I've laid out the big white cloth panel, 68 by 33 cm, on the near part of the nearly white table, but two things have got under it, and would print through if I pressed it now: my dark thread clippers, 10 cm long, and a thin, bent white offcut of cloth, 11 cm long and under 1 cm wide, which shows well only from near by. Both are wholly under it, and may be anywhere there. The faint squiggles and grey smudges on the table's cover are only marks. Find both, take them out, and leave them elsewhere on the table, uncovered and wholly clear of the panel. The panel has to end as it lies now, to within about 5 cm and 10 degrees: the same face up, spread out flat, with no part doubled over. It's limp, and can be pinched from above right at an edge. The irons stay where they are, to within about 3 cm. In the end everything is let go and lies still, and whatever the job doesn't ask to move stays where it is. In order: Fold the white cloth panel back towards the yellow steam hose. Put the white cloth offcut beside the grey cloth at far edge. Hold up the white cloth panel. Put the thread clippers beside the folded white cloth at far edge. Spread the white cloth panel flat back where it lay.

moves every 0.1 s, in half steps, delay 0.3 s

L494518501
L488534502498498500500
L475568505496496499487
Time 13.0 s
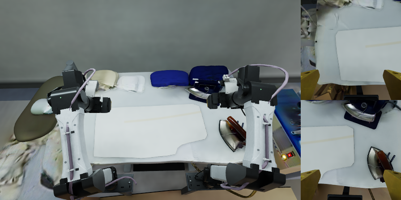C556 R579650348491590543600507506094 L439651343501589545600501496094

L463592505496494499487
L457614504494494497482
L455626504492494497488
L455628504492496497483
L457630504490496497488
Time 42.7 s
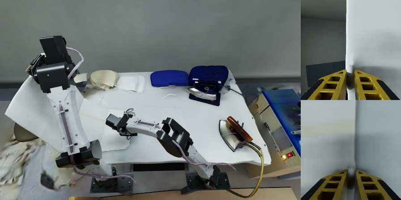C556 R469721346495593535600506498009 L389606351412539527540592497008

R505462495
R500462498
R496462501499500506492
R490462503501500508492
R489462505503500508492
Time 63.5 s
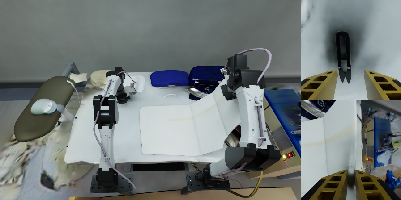C556 R597647359540585535590457503009 L451720396498600504542505409038

L572472403517418480500
L568470407519416480500
L566470406519414480500
L564472406519414480500
L561476408519414480500
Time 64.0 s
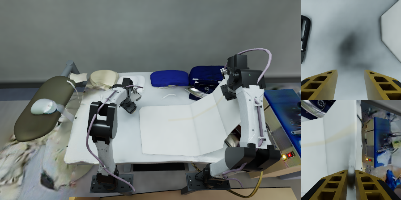C556 R597647359540585535590457503009 L467719374502599516580508441038

L554478415519416482500
L547480422518420484500
L530480446518436488500
L517480466516450490500
L504478488513468494500
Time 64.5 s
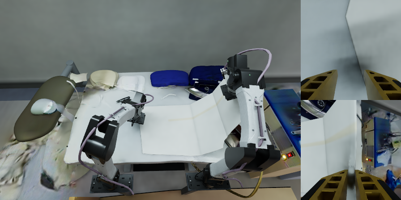C556 R597647359540585535590457503009 L480718357501597523598503480038

L503480496511482495500
L502480498510492497500
L502480498510498499500
L503480496508500499500
L502480498508502499500
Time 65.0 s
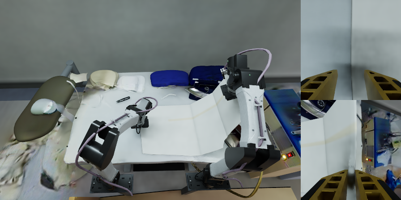C556 R597647359540585535590457503009 L483718352498596526600500506038

L502482500508502499500
L500492498
hold
hold
hold
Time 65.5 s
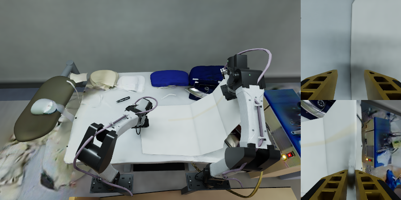C556 R597647359540585535590457503009 L483715352499595531600499506038

hold
L506524503
L510548503
L505556497
L497562490490500503500
L495550489492498503500
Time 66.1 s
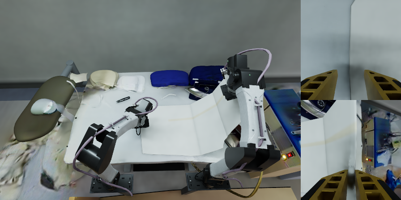C556 R597647359540585535590457503009 L484716353500594533600498506038

L497538494492498503500
L497534492492498503500
L497532494494500501500
L497530494494500501500
L497528492494500503500
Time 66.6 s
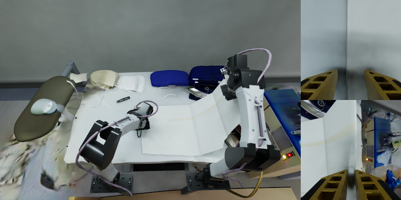C556 R597647359540585535590457503009 L485723353500595533600498506038

L497524494494500503500
L497522494494500503500
L497520494494500503500
L497520494494500503500
L497520494494500503500
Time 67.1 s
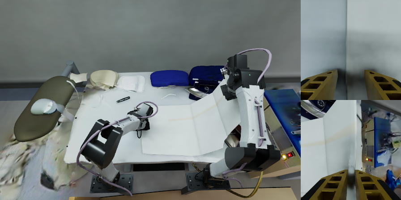C556 R597647359540585535590457503009 L485725353500594533600498506038

L497518494494500501500
L497516494494500501500
L497516494494500501500
L497514494
L497514494
L497514494
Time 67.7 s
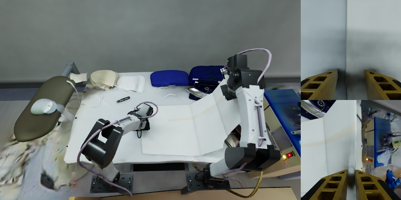C556 R597647359540585535590457503009 L485725353500594533600498506038

L497514495
L497514494
L497514494
L497514494
L497514494
L497514494
L497510494494500501486
L497506494494500501486
L495508493495498503482
L493508495495498503488
L493510493494498501479
L497510492494500499484
L501510492492500497492
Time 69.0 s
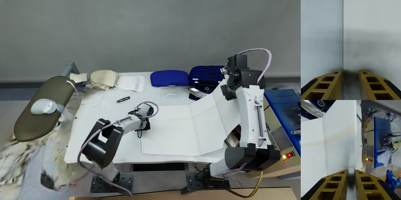C556 R597647359540585535590457503009 L485725353499594533600499506016

L501510492492500497492
L501498492494500497492
L503486492494500497492
L501472494497502495492
L499458496
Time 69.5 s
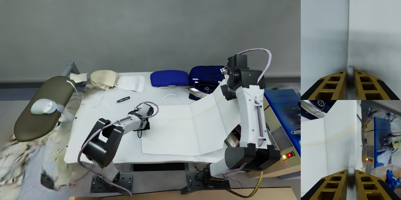C556 R597647359540585535590457503009 L484725353497594534600501506009

L498462500
L501464508505500495492
L504466513507502495492
L506466515507502495492
L506468515509502495492
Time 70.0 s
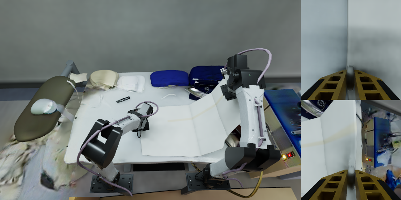C556 R597647359540585535590457503009 L483724350497596528600501506008

L506468517509502495492
L506470517509502495492
L504474515508502497492
L504480513508502499492
L501490508
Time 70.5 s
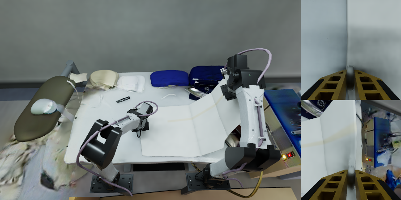C556 R597647359540585535590457503009 L483723350498596527600500507008

L499496506
L499498504
L499498504
L499498504
hold
